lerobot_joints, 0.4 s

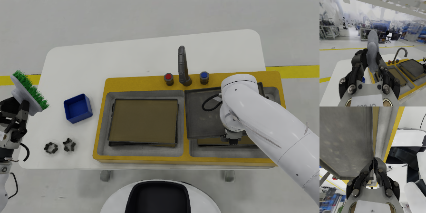R joints -53 -37 31 -93 130 54 -67, 383 -290 131, 2 0 -100, -100 -5 -2, 2. L joints 124 -51 -86 -118 55 -2 26, 399 251 375, 92 -32 22, -35 -93 10, 22. Camera 145 -211 867, 42 17 -89, 4 -98 -17
{"right_j1.pos": -52.9, "right_j2.pos": -37.2, "right_j3.pos": 31.2, "right_j4.pos": -92.7, "right_j5.pos": 129.7, "right_j6.pos": 54.2, "right_j7.pos": -67.4, "right_grip.pos": 2, "left_j1.pos": 123.9, "left_j2.pos": -51.1, "left_j3.pos": -86.3, "left_j4.pos": -117.7, "left_j5.pos": 54.7, "left_j6.pos": -2.2, "left_j7.pos": 26.5, "left_grip.pos": 20}

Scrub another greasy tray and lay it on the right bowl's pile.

{"right_j1.pos": -52.3, "right_j2.pos": -35.7, "right_j3.pos": 25.0, "right_j4.pos": -85.9, "right_j5.pos": 119.3, "right_j6.pos": 53.7, "right_j7.pos": -52.4, "right_grip.pos": 0, "left_j1.pos": 124.7, "left_j2.pos": -49.6, "left_j3.pos": -88.3, "left_j4.pos": -118.6, "left_j5.pos": 44.5, "left_j6.pos": -7.9, "left_j7.pos": 22.8, "left_grip.pos": 0}
